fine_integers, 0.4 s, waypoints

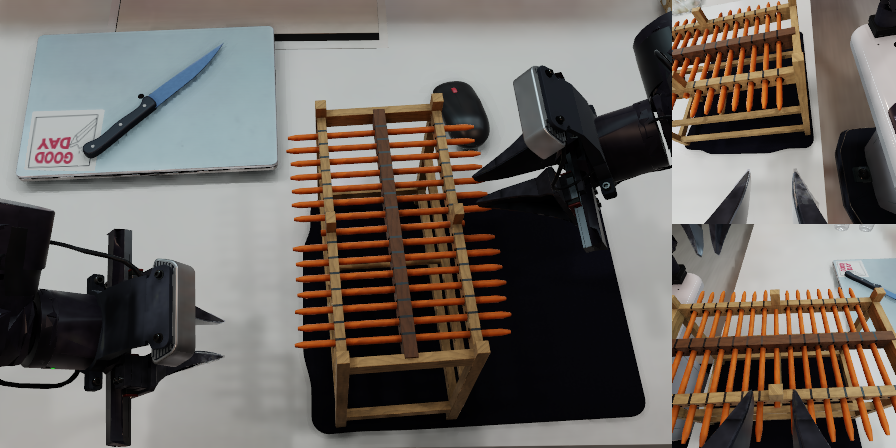R 361 -159 246, 1 86 -51, 100 -2 -2, 25. L 244 95 211, 12 -81 -58, -98 -2 -18, 29. Camera 0 2 830, 49 -3 -87, -6 -100 1
36063,-15945,24559,-16086,-15639,-9055,2502,24421,9514,21109,16394,-17616,10313,2854

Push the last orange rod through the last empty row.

36010,-15897,24553,-16054,-15607,-9040,2554,24246,9403,21196,16271,-17534,10267,2962
